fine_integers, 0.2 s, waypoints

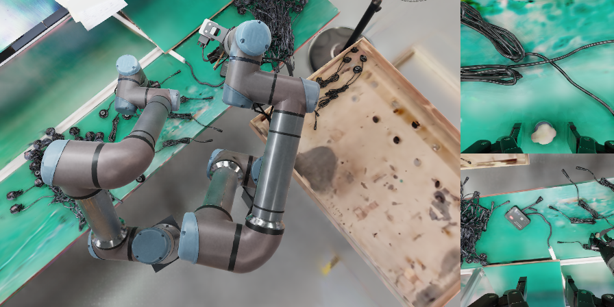R 375 -283 583, 49 -1 -87, -3 100 -2, 48. L 552 -10 162, -1 0 -100, 0 100 0, 56. Camera -97 -16 1508, 19 -12 -97, -53 -85 0
37493,-28259,58298,-461,26275,-210,4764,55180,-966,16154,42,-31344,-42,5608

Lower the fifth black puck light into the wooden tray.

37494,-28261,58302,-461,26275,-211,4821,55281,-1023,21412,42,-31366,-16,5580
